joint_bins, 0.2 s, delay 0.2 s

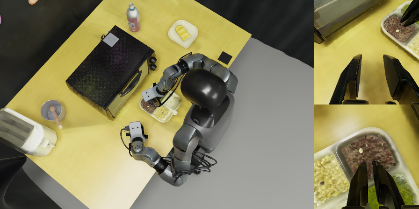R joints -69 -25 54 -6 71 70 -13, 244 43 32, 20 44 -87, 90 -43 -2, 8. L joints 11 39 24 -35 -16 40 -55, 219 184 70, 59 -57 -58, -69 -72 1, 30. Camera -13 325 1232, 18 -23 -96, -79 -62 0

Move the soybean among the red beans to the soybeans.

128 128 128 128 128 128 129 63 128 128 128 128 128 128 128 95
